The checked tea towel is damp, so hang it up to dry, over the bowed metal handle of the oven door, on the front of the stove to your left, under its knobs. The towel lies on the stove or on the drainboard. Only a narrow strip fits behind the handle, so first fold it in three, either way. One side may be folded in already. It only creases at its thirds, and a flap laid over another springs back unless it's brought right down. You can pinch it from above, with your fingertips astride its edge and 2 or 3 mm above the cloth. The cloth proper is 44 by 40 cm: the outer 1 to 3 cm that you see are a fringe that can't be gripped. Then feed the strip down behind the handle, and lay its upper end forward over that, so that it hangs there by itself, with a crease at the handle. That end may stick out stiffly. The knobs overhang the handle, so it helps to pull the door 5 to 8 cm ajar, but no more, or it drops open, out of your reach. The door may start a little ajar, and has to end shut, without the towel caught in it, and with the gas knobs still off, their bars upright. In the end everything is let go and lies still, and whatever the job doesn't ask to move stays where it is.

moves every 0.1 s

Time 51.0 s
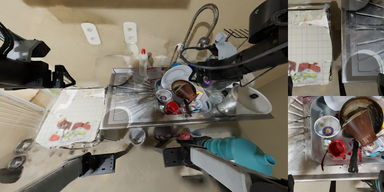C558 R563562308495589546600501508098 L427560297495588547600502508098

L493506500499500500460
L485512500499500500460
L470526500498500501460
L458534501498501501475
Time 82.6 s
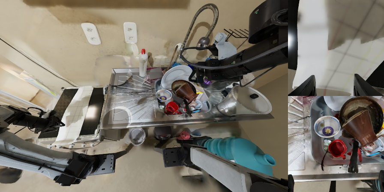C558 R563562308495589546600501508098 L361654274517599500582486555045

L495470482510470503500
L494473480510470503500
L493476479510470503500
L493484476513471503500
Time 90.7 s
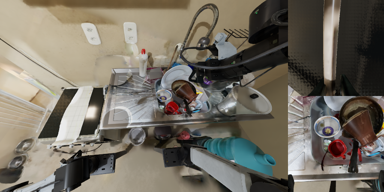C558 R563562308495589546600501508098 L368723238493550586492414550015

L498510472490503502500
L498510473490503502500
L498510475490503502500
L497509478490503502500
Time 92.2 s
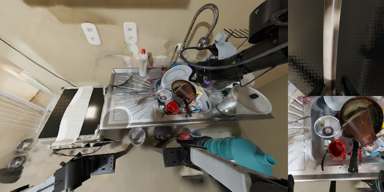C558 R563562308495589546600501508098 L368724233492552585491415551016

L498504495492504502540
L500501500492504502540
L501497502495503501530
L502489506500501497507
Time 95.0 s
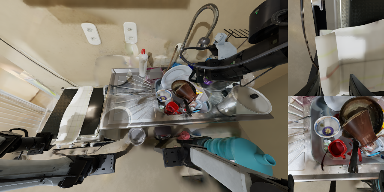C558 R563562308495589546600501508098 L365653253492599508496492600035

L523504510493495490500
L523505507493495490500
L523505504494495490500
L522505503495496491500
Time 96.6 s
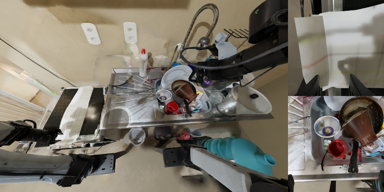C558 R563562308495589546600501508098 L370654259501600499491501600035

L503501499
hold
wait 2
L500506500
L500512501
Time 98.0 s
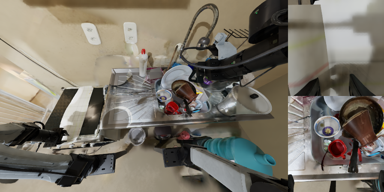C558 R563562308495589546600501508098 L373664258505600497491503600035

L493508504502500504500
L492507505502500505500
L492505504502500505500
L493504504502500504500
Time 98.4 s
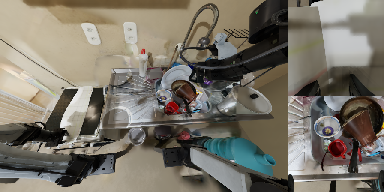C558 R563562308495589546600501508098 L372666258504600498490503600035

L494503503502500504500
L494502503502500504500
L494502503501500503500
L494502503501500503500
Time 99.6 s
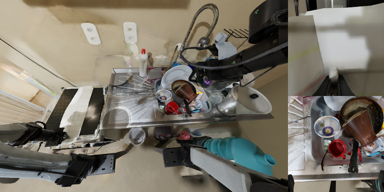C558 R563562308495589546600501508098 L371666259501600499490501600009

L500499500500500500492
L500499500500501500492
L500499500500500500492
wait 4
L500490499
L500480499
L500458498
L500437497
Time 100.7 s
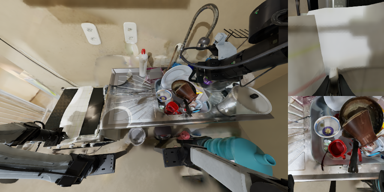C558 R563562308495589546600501508098 L371662259501600499490501600009

L500422496
L500418496
L499419493
L499420490499501498492
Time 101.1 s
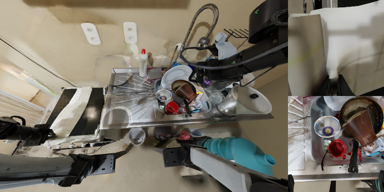C558 R563562308495589546600501508098 L369640260498600500490500600009

L499420485499502498492
L498420482498502498492
L498419481498502498492
L499419481498502498492
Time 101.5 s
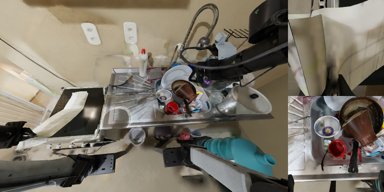C558 R563562308495589546600501508098 L364618257497600500490500600009

L502421476498503499492
L506422471498503499492
L511427461498503500492
L514430454498503501492
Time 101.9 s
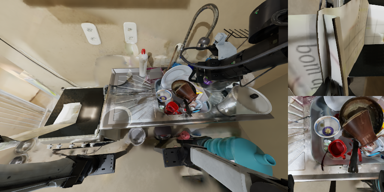C558 R563562308495589546600501508098 L361598250495600500490500599009

L518439446498503502492
L519444443499503502492
L519457445499504502492
L517467450499505501492
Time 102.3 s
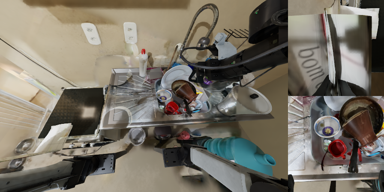C558 R563562308495589546600501508098 L363585232494600498487501599009

L515475460500506501492
L513479463500507502492
L510481465501506503492
L509481468501506503492
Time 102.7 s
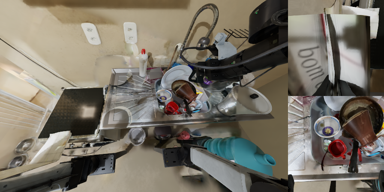C558 R563562308495589546600501508098 L365584220496600497488502599009

L508481478501505504492
L506482483501506504492
L506484486501505504492
L505484486501504504492
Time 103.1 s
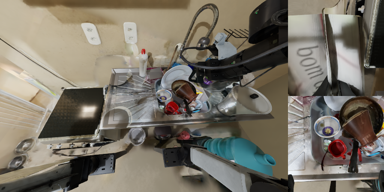C558 R563562308495589546600501508098 L366583212496600497490503599009

L505484488501503504492
L504484491501503504492
L504485493502503503492
L504486493502503503492
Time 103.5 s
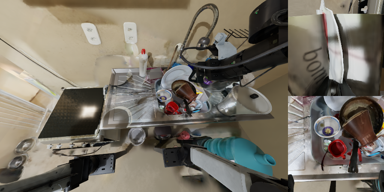C558 R563562308495589546600501508098 L367582208495600496491503600009

L503487493502502503492
L503488494502502502492
L502488497502502502492
L502489499502502502492
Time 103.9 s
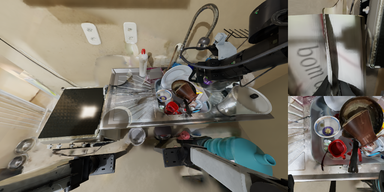C558 R563562308495589546600501508098 L367581206494600496491503600009

L502492500502502502492
L502492501503502502492
L502492501503502502492
L502492501503501502492
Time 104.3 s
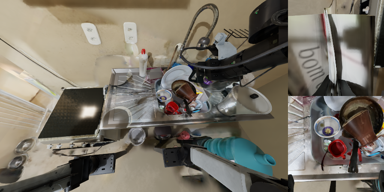C558 R563562308495589546600501508098 L367581206494600496492503600009

L501493502
L501494503
L503496503
L504498502
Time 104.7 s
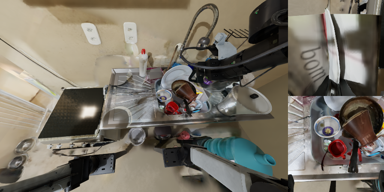C558 R563562308495589546600501508098 L366579206491600498492501600009

L505499502
L505499501
L505499501
L505499501
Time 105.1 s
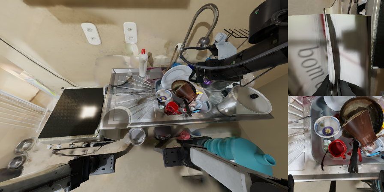C558 R563562308495589546600501508098 L366579206491600499492501600009

L505499501
L505499501
L505499501
L505499501
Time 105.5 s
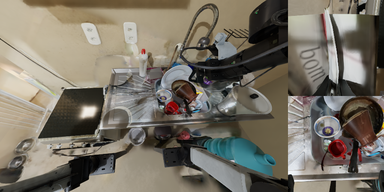C558 R563562308495589546600501508098 L366579206491600499492501600009

L505499501
L505499501
L505500501
L505500501
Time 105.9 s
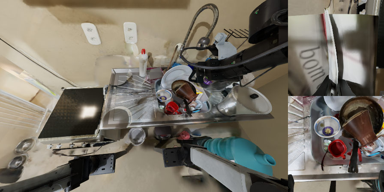C558 R563562308495589546600501508098 L366579206491600499492501600009

L504499501
L505500501
L505500501
L504500501
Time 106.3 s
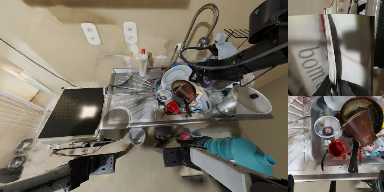C558 R563562308495589546600501508098 L366579206491600499492501600009

L504500501
L504501501
L504501501
L504501501
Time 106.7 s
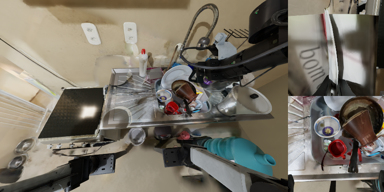C558 R563562308495589546600501508098 L366579206491600499492501600009

L504501501
L504501501
L504501501
L504501501
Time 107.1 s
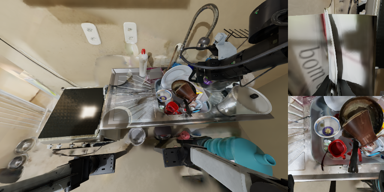C558 R563562308495589546600501508098 L366579206491600499492501600009

L504501501
L504501501
L504501501
L504501501
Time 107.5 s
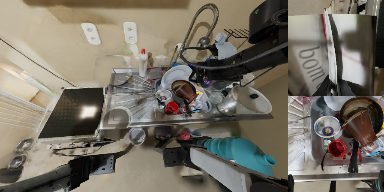C558 R563562308495589546600501508098 L366579206491600499492501600009

L504501501
L504501501
L504501501
L504501501
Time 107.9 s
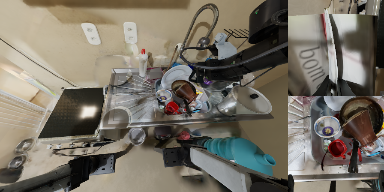C558 R563562308495589546600501508098 L366579206491600499492501600009

L504501501
L504501501
L504501501
L504501501
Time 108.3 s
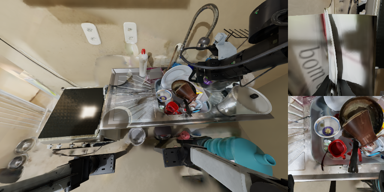C558 R563562308495589546600501508098 L366579206491600499492501600009

L504501501
L504501501
L504501501
L504501501
L504501501
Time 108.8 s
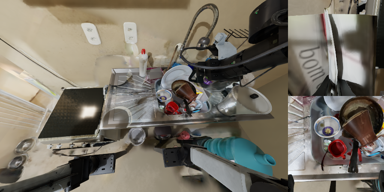C558 R563562308495589546600501508098 L366579206491600499492501600009

L504501501
L504501501
L504501501
L503508505500500497492
L503515508500500496492
L501527515500500495492
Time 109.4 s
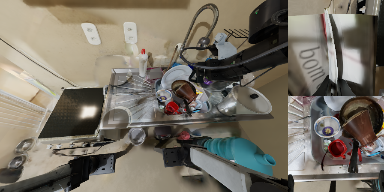C558 R563562308495589546600501508098 L368582207495600500492500600009

L496534519500500496492
L489530518
L479529518498499504492
L470529519497499507492
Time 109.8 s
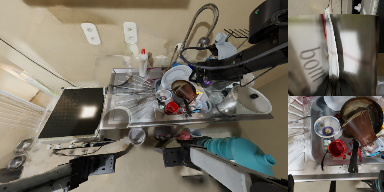C558 R563562308495589546600501508098 L375592215512599503493498600009

L464523515496499511492
L459520520496499514492
L455519526496498517492
L454517535497498517492
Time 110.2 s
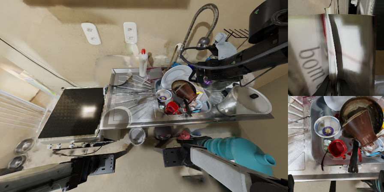C558 R563562308495589546600501508098 L376596223516599501495500600009

L454514540497498517492
L455509529498497517492
L456509527499496517492
L456510525500496516492
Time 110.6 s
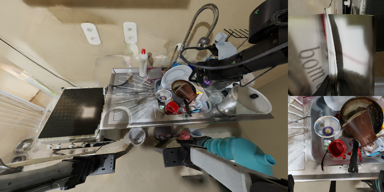C558 R563562308495589546600501508098 L375597233515599499495502600009

L455510527500497516492
L454510525500498516492
L453510523501498516492
L453509520501498516492
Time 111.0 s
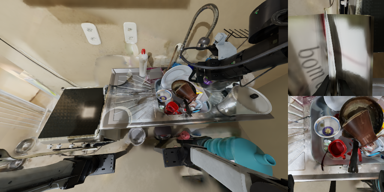C558 R563562308495589546600501508098 L375597238515599498494503600009

L453508520501498516492
L453508520502499516492
L454509519502499516492
L456509517502499516492
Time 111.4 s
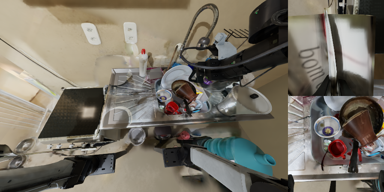C558 R563562308495589546600501508098 L374597241515599497493504600009

L456509518502499516492
L455509519502499516492
L455509518502500516492
L455509515502500516492
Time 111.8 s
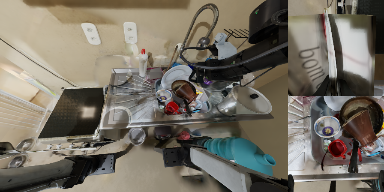C558 R563562308495589546600501508098 L374597243515599497493504600009

L455509513503500516492
L455509512503500516492
L455509512503500516492
L455509512503500516492
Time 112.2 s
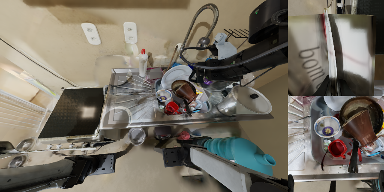C558 R563562308495589546600501508098 L373598243514599497493504600009

L458508512503500516492
L463505510502500515492
L468502508502500514492
L473501506502500512492
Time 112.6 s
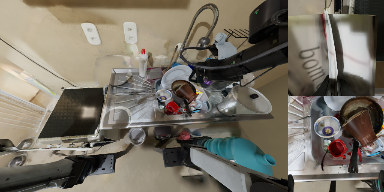C558 R563562308495589546600501508098 L368599245509600498492503600009

L478501504502500510492
L483501504502500508492
L487501503501500506492
L491500502501500504492
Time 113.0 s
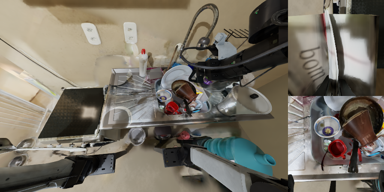C558 R563562308495589546600501508098 L364599246502600499492501600009

L496500501
hold
hold
hold
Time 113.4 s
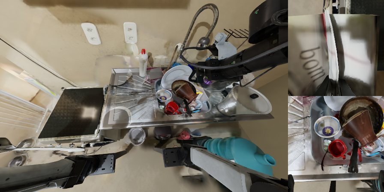C558 R563562308495589546600501508098 L363599246501600499492501600009

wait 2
L501508500
L501515499
L502530499
L503542498
L502537498
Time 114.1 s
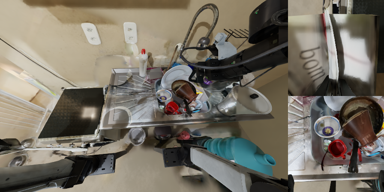C558 R563562308495589546600501508098 L364608245503600499492502600009

L498537498
L495539498
L496542497
L497545495
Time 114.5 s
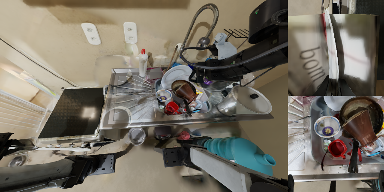C558 R563562308495589546600501508098 L364619245502600499492501600009

L497546494
L497548492
L497537491
L497537491
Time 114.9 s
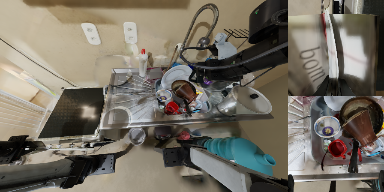C558 R563562308495589546600501508098 L365631244503600499491502600009

L497539491
L499547490
L500540490
L500539490501502500492
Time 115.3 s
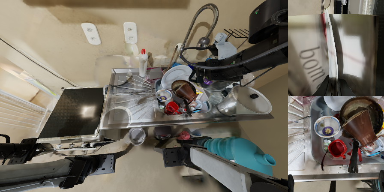C558 R563562308495589546600501508098 L365644242503600499491502600009

L498539491503502502492
L500545490504502501492
L502535492503502501492
L502535493505502501492
